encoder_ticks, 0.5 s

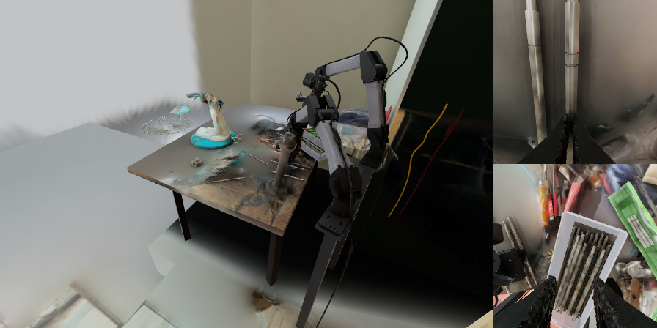R joints -16 113 92 -61 -14 -8, 401 -301 212, 20 19 -96, -10 -97 -22, 33. L joints -44 152 116 -52 -6 -57, 367 -101 18, 9 6 -99, 22 -97 -4, 6. Camera -78 815 645, 53 -64 -55, -77 -64 0
1870,3329,3090,1357,1891,1956,33,1547,3783,3364,1461,1976,1398,6

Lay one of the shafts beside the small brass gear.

1870,3337,3090,1357,1891,1951,34,1547,3781,3369,1464,1998,1398,0
